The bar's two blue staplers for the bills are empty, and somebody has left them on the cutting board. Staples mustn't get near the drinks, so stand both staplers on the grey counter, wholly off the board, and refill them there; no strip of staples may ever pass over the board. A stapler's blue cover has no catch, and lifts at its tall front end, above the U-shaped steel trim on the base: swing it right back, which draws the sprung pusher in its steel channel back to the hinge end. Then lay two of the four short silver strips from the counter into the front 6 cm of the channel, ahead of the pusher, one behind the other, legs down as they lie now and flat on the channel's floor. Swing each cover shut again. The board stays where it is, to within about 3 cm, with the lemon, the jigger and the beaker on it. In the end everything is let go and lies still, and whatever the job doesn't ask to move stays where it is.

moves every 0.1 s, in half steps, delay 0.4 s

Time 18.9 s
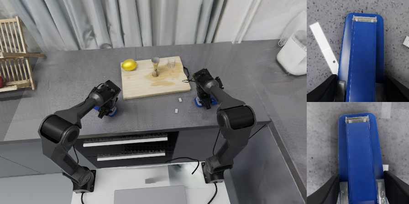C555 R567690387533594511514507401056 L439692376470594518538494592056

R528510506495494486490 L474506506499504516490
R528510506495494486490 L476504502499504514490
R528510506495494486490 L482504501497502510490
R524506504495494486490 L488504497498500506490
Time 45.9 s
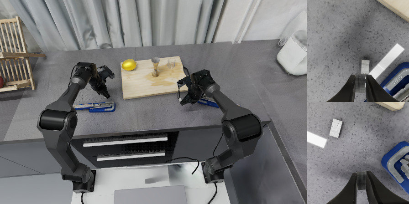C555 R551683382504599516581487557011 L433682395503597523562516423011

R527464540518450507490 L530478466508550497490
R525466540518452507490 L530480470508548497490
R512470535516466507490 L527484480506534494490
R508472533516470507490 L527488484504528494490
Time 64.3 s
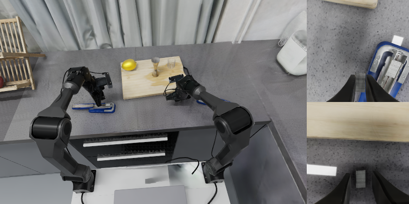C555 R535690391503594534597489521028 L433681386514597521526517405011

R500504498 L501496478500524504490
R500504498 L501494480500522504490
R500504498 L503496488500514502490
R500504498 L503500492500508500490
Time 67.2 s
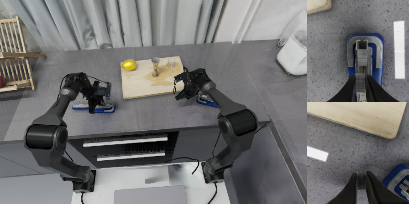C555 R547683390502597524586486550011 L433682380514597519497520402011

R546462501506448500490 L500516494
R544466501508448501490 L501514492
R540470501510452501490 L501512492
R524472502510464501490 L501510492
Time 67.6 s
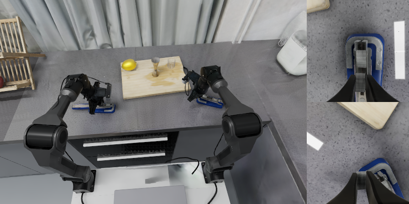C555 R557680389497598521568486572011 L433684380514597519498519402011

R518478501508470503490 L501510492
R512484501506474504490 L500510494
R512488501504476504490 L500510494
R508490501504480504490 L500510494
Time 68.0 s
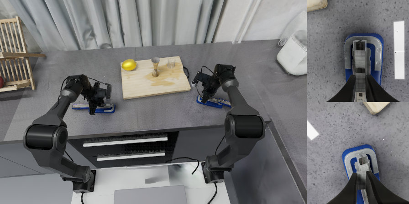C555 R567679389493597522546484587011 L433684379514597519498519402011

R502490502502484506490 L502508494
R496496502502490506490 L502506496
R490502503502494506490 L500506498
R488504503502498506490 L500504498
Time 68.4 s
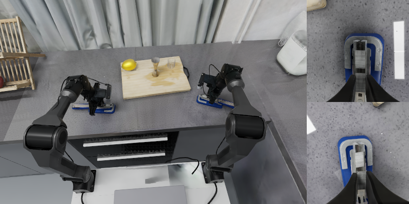C555 R571679388491597522535482592011 L433685379514597519498519402011

R486506505501500508490 L500504498
R486500505503500508490 L500504498
R488496505504500506490 L500504498
R488492505504500506490 L500504498
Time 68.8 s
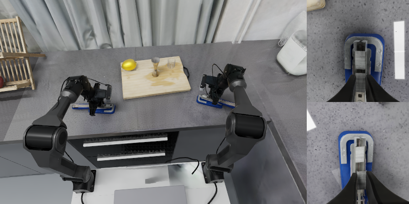C555 R572680388490597521530483594011 L434685379514597519498520402011

R488490505504502506490 L500504498
R488490505504502506490 L500504498
R488490505504502506490 L500504498
R490492505
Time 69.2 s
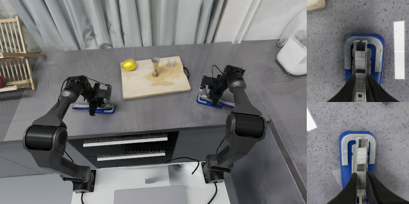C555 R572681388490597520530483594011 L434685379514597519498520402011

R492492503
R496494504
R498494504
R498494502
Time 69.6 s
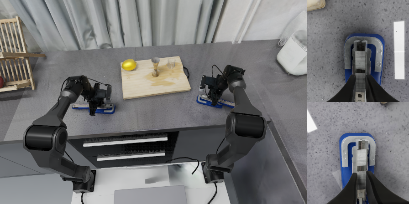C555 R571681388488597521531484594011 L434685379514597519498520402011

R500494502
R500496502
R500496502
hold
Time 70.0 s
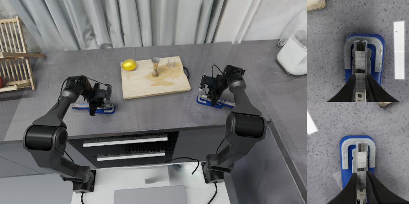C555 R571681388487597521531483594011 L434685379514597519498520402011

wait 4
R504500502 L500500498498500502514
R508500505 L500498498498500502509
R508506503 L500490498498502500505
R506514500 L496478504
R506518500 L496464504
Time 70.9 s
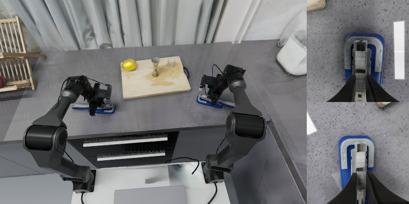C555 R571680389487597522531483594011 L434685379514597519498520402013

R504518498 L495454508
R504520496 L495450512508500501500
R502522494 L493452514510498501500
R502522494 L493454512510498501500
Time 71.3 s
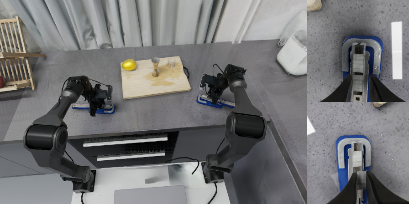C555 R571679390488596524532481593011 L434685377515598516498516401019

R502520494 L493460512510498501500
R502524494 L491466511510500501500
R502528494 L491470511508500503500
R502526494 L491472511510500503500
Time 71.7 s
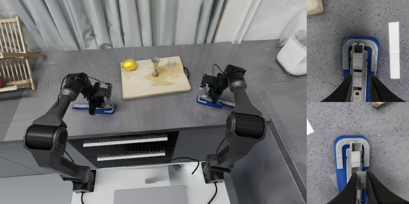C555 R571680390488596524532481593011 L435681377515598515498516401019

R502522494 L491472511510500503500
R501520490 L493472512510500501500
R501520488 L493478510508498501500
R499518486 L494486506
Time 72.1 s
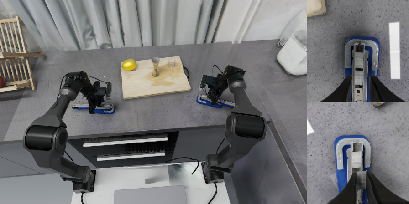C555 R571681390488596524532481593011 L435680377515598515498516401019

R499514486 L496494504
R499512490 L498498504
R501508492
R500508494
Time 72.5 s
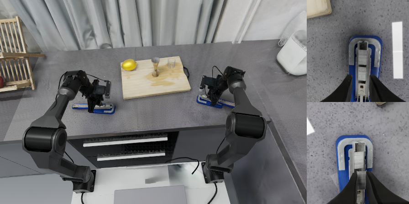C555 R571682389488596523532482593011 L434677378515597518498519402019

R501508492
R501508492
R500508494
R500506496
R500506496
R500506496
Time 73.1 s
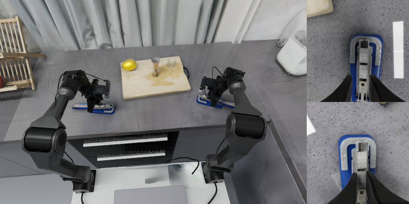C555 R571683388487597523532482593011 L434677378514597519498519402019

R500506496
R500506496
R500504498
R500504498
R500504498
R500504498
R500504498
R500504498
R500498498
R500490498
R500484500
R502478502
R503476508504500498490
R507476516512500495490
R507482516512500495490
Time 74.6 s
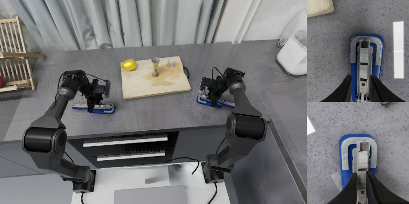C555 R571683388487597522531483593011 L434677378514597519498519402019

R507486516510500497490
R505486512510500497490
R505486510508500497490
R503486510508500497490
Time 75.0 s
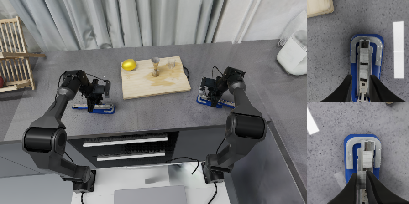C555 R571683387487597521531484594011 L434677378514597519498519402019

R503484510508500497490
R503484510508500497490
R503484510508500499490
R503484508506500498490
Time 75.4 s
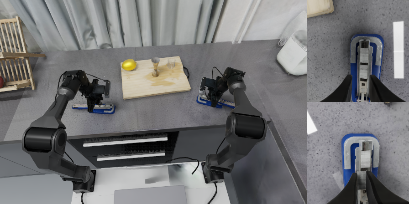C555 R571683387487597521531483594011 L434677378514597519498519402019

R501488508
R502490506
R502492506
R502494504
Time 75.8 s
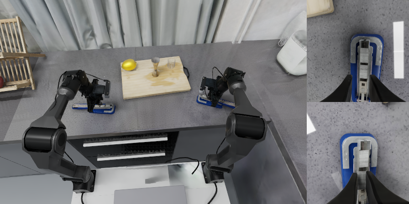C555 R571682388488597523531482593011 L434677378514597519498519402019

R502496504
hold
hold
hold
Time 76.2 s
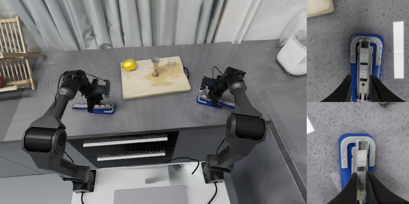C555 R572681388488596524530481593011 L434677378514597519498519402019

hold
hold
R502504500
R502506502
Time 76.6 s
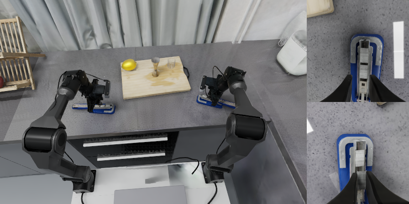C555 R572681389488596525530480593011 L434677378514597519498519402019

R500508500
R500510500
R498512500
R498516498
R498518496
R496520494
R496520494
R497518492
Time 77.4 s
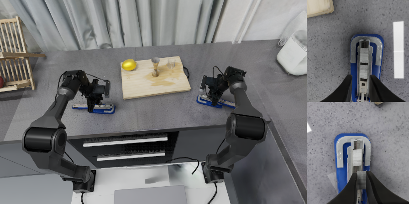C555 R572681390489596526530478593011 L434677378514597519498519402019

R497518492
R495516492
R495512492
R495510492
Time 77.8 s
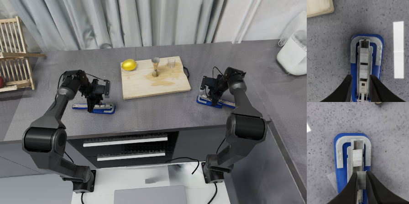C555 R572682389489596526530478593011 L434677378514597519498519402019

R495510492
R495510492
R494510494
R496508494
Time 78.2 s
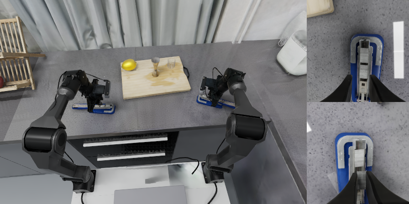C555 R572683389489596525530479593011 L434677378514597519498519402019

R496506496
R496504498
R496502498
R496502498
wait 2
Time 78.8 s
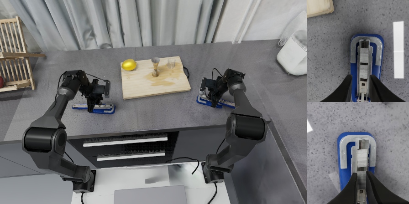C555 R572684388489596525531480593011 L434677378514597519498519402019

hold
R498502500
R496502500
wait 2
R498498500500500500514
R498496500500500500506
R498494500500500500505
R500492500
R502480500
R502470500
R502452504
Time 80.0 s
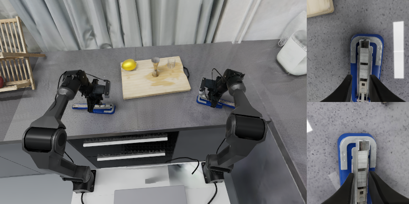C555 R571684388489596525530480593018 L434677378514597519498519402019

R504438504
R504452504
R504470502
R506484502
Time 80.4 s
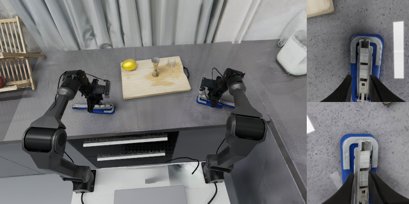C555 R571681388488596523530481593018 L434677378514597519498519402019

R506486504
R506486504
R506490504
R504494502
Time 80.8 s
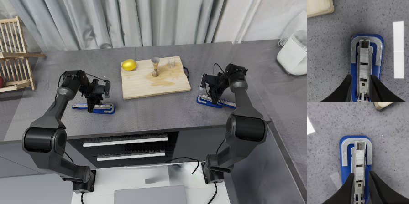C555 R571677388487596523530481593018 L434677378514597519498519402019

R502496500
hold
hold
hold
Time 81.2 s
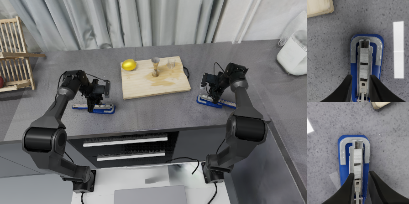C555 R571676388488596524530480593018 L434677378514597519498519402019

hold
R512494497503514508500 L490494501502488494500
R522488493505530514500 L480488501505474486500
R531488490507540520500 L472486500505464480500
R531494488504544524500 L472486498506460476500
R531498488504544526500 L474490498502458474500
R531500490504546526500 L476492498500458472500
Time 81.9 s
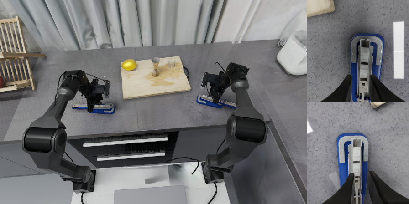C555 R573674388488596527536479591018 L432676379515597521503520402019

R529504492502546528505 L476496500498458472500
R530506494502546528505 L478498501496460472500
R530508494502546530500 L478500501496460472505
R528510494502546530500 L478502499496460470505
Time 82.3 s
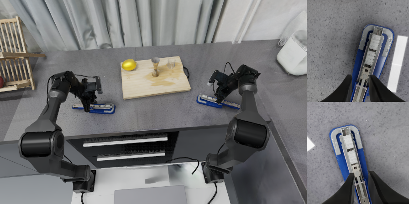C555 R579672385484593532559483579018 L426675379520594527529520406019

R528512494502544530500 L478504499494460470500
R528512494502544532500 L480504501494460468500
R528512494504544532500 L480504501494460468500
R528512494504544532500 L482508501494462466500
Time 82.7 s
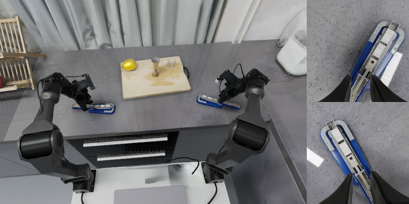C555 R585672383481591537579492561022 L420675379526592530551513415024

R528514496502546534505 L482512501494462466500
R528514496502546534505 L482512503494462466500
R528516496502544534500 L482512503494462464505
R528520496502544536500 L482512505494462464505
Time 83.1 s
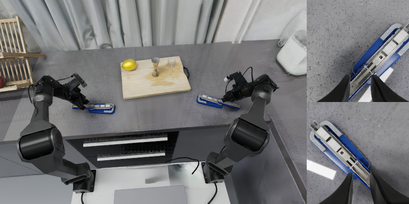C555 R590674381478588542591504540022 L414675379531589535570504429024

R530524496502544536500 L482512505494462462500
R530526496502544538500 L482512505494460462500
R528528496504544538505 L484512505494462462500
R528528496503544540505 L484514505496462462500
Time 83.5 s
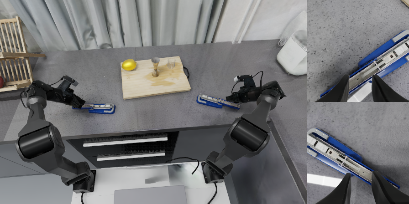C555 R596674379477584548597517517027 L409677379535585540584491446028

R528532498503544540500 L484516505497462460500
R528534498503542540500 L484516505497462460500
R524536498504540538500 L486516505498466462505
R520532497506534536500 L490514505498470464500
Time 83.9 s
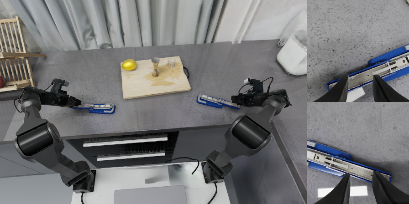C555 R602678377476581554595532494031 L403680379538581546591477466028

R514528499506528532500 L496512506500476468500
R506520502504518526500 L506506504502484474500
R498512504505510518500 L508504505502488476500
R492506505505506514500 L510502505501490478500
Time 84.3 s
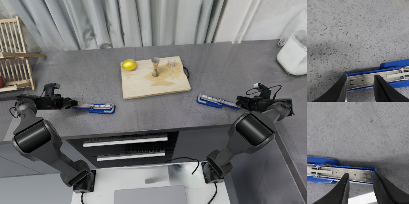C555 R608683375477577560585546474031 L398683379539576552592462486033

R490504505505504512500 L508504505502488476500
R488504505505502512500 L508504503502488476500
R488504505503502512500 L508504503502488476500
R490502503503502510500 L510502503502490476500
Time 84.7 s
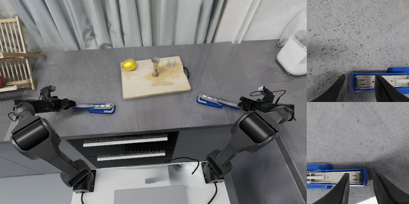C555 R610685375477575562581550469031 L395686380540574555590456494033

R490502501502500506500 L516498503503494480500
R492500499 L520494503503498484500
R494500500 L522490501503500486500
R496500500 L522490501503500486500
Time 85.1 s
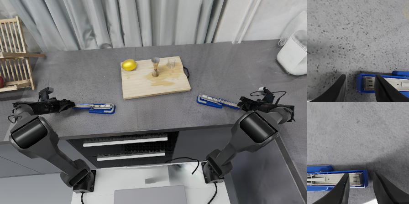C555 R610685376476574563578553468031 L393688380540572557587451501033

L522490501503500486500
L522490501505502486500
L520490501503502488500
L516494499503502490500
